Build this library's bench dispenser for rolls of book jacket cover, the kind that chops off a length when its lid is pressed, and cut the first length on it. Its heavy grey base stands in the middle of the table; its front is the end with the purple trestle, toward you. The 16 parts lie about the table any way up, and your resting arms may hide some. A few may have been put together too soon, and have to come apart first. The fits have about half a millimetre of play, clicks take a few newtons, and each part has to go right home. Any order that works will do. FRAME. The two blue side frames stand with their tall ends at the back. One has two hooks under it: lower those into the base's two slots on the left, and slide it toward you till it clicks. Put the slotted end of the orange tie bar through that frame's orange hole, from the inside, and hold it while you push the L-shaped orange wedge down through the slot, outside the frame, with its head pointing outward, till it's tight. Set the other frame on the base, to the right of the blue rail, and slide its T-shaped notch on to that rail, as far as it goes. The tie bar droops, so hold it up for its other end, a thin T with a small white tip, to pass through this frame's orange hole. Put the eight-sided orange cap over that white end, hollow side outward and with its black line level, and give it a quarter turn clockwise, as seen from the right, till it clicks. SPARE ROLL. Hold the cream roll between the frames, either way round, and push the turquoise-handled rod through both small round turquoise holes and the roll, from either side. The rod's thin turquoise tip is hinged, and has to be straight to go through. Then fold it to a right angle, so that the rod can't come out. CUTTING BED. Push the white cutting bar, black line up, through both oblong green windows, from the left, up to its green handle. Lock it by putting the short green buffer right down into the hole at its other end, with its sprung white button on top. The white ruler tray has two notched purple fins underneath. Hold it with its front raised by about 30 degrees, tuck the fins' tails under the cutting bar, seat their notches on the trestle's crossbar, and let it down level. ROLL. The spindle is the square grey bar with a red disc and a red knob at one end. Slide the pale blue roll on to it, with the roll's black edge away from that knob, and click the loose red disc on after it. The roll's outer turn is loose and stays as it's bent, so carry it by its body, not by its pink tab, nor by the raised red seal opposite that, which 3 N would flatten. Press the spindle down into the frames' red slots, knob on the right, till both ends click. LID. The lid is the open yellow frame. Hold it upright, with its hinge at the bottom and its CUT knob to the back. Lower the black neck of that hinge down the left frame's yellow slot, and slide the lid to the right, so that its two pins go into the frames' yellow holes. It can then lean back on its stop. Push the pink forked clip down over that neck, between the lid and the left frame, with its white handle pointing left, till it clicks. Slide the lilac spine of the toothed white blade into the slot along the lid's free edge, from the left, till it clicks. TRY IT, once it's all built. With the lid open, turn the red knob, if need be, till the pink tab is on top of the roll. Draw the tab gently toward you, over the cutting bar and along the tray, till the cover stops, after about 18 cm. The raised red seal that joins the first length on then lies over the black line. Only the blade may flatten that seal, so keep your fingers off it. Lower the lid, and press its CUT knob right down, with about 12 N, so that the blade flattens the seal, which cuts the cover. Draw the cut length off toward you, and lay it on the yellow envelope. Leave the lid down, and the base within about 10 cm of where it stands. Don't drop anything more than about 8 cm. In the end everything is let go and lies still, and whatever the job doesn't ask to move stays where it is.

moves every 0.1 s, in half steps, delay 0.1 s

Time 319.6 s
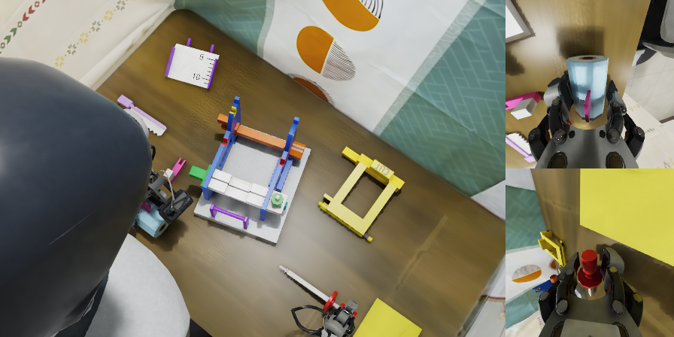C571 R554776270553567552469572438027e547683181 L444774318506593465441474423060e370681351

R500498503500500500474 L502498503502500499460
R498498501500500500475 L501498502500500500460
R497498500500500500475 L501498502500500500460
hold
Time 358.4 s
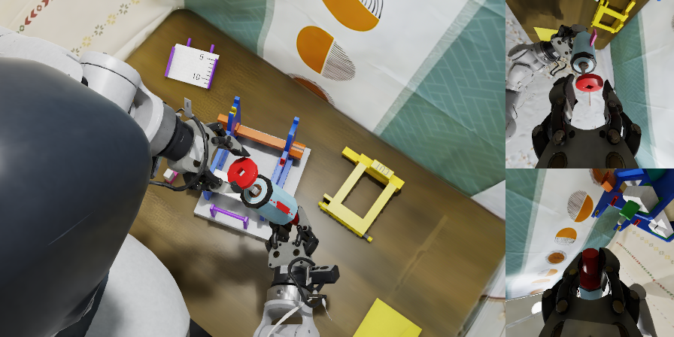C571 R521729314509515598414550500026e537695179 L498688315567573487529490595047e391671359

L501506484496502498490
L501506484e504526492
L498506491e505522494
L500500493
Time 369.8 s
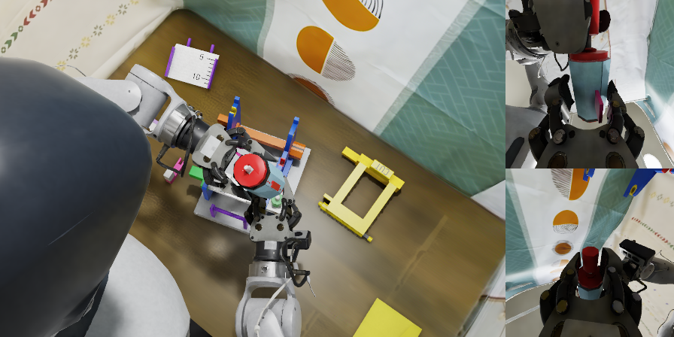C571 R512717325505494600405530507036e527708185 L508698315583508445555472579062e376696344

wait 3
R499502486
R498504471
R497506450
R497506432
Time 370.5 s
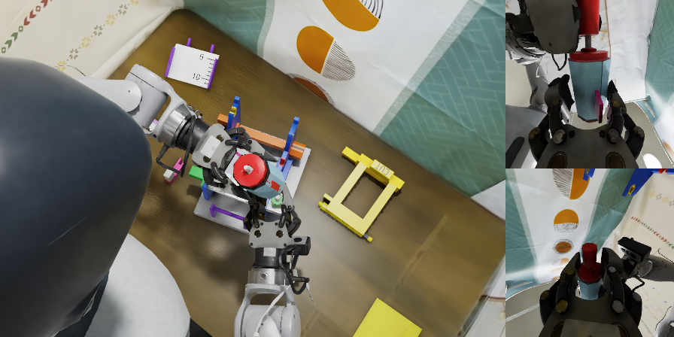C571 R512717320506493600405530508036e529704182 L508697315583507445555472579062e376696344

R512504453501494492500 L496504498509506498490
R531504481502490483500 L493506498516512495490
R554502495505486474500 L489506498522518493490
R562502496506482468500 L486508495527522492490e516468528
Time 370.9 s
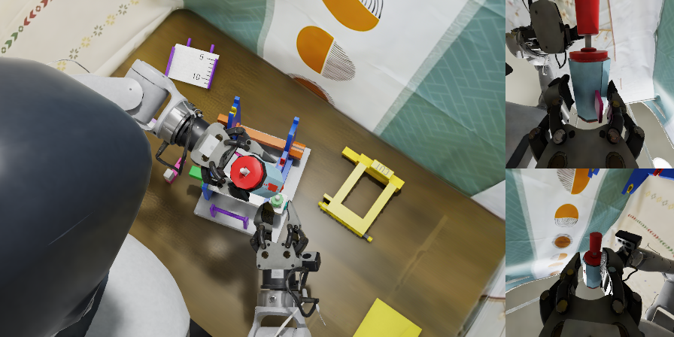C571 R516716313497489599408539502036e534696178 L506698314578511439560462570062e378694346

R569504498505482464500 L488510497530524493490e518460534
R566504501505484464500 L487514500531524494490
R564506502504486462500 L490514503530522493490
R561508504502484463500 L490514503528524491490
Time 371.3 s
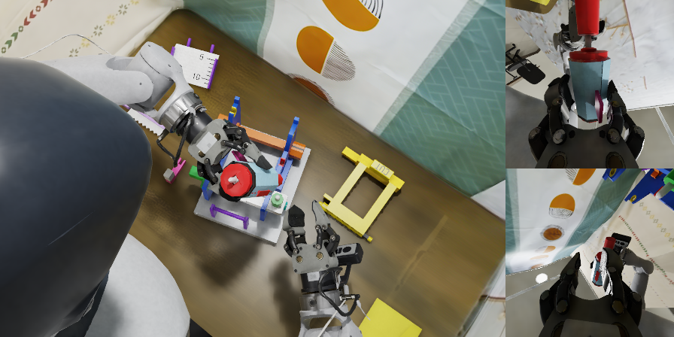C571 R528717313482488598421561493036e542689180 L504700314568521430568445549062e382687351

R559510508499486463500 L491514504530524493490e526452531
R560510510499488463500 L492516506530524493490e527444532
R557512512499486463500e513506520 L492518509530524493490
R556514515497488462500e511510524 L494520509530522493490
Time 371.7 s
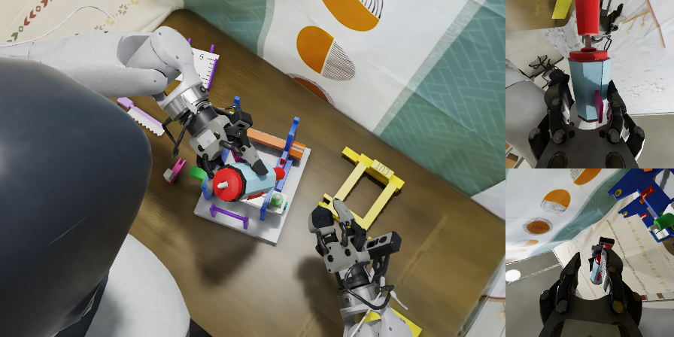C571 R537720314467496594441579483036e547688184 L501703315556532424570433523062e387679356

R556512518497490462500 L494518509530524493490
R552512519497490462500 L496520511530524493490e530454517
R547516519493492465500 L498520514531522491490e530454517
R546518521493492465500 L495524514531524491490
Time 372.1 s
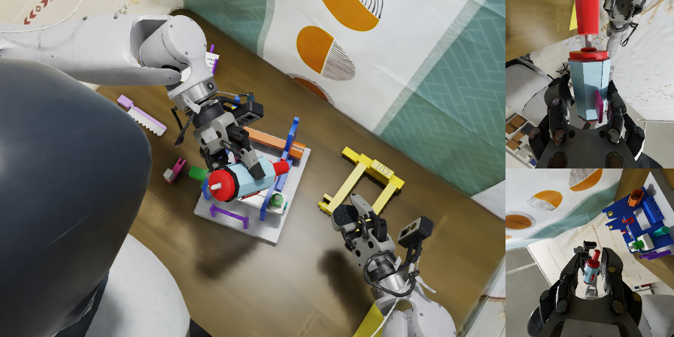C571 R547724317460509591467591476036e550689189 L500706317545546424567426495062e393672359

R544518522491494464500 L498522514530524493490
R545520523488496464500 L498524514530522493490
R541522527488498464500 L499522516530524493490
R540524530488500464500 L498524517530524493490
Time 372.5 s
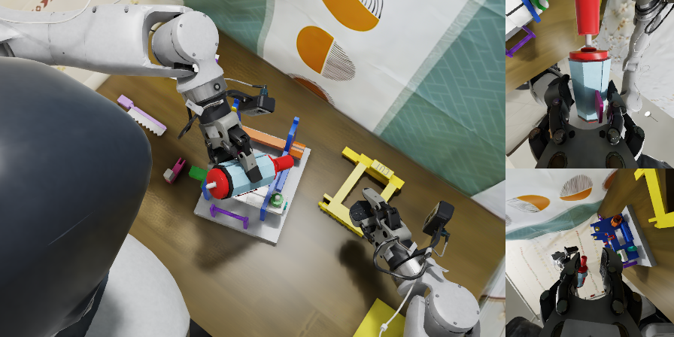C571 R555730321461528588493594467036e552689195 L500711320535559428559426468062e398666360

R530528533486500465500 L500524517528524491490
R527530535485502466500 L498524517530524493490
R520534540484504469500 L499524518530522493490
R515536544484506469500 L499524518530522490490
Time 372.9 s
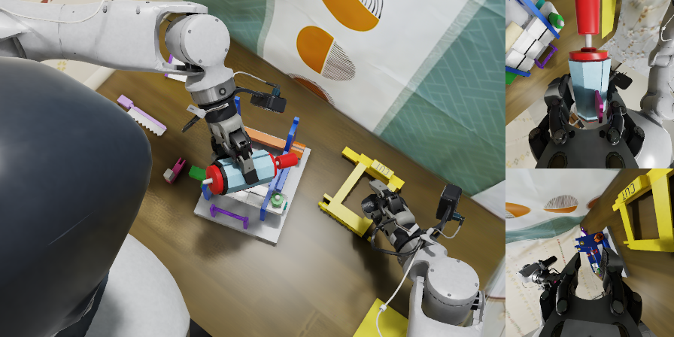C571 R561738327472548583516588455036e554691201 L499715323528572436546432443062e403662361

R507532540488506474500 L500526520530524493490
R501526534490506480500 L499526518530524493490
R498514521494502489500 L502526519530524493490
R494500509 L500528520528524491490
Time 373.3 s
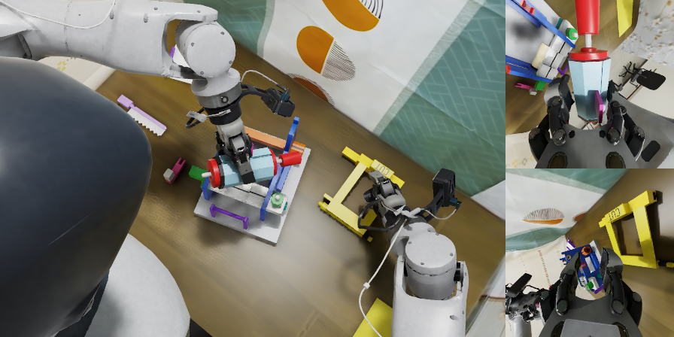C571 R562744333483558580527581447036e554694206 L499720327523583449530444422062e406658361

L502528519528524491490
L503528523530522493490
L503528523531524491490e513478498
L504530525530524490490
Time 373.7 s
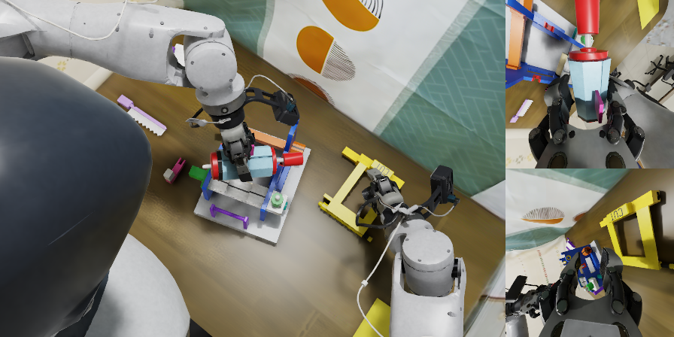C571 R562744333483558580527581448036e554694207 L500726332521591464511461408062e409655360

L502532526530524493490
L503534528530524493490
L506534528528524491490
L506534528528524491490
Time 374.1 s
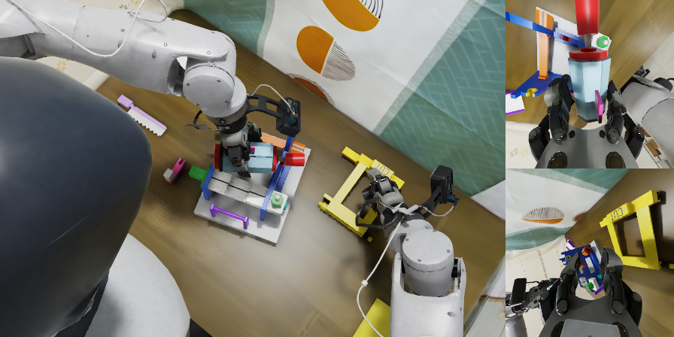C571 R562744333483558580527581448036e554694207 L501732338522596481492482402062e411653360

L507536532530524493490
L507538532530524493490
L509536531527522492490
L508532527524520495490
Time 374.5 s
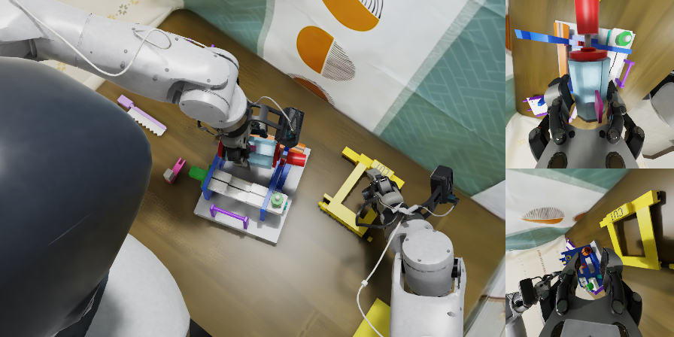C571 R562744333483558580527581448036e554694207 L503740344527596497475504403062e413652360

L507526522518514497490
L505522516512510496490
L504522515510508497490
L500522510507506500490
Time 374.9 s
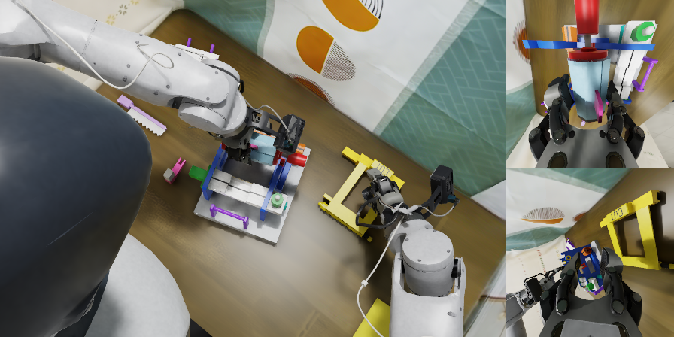C571 R562744333483558580527581448036e554694207 L504744348529595505467515407062e414653359

L500518507504506499490
L502514509504504499490
L499514506
L500516503
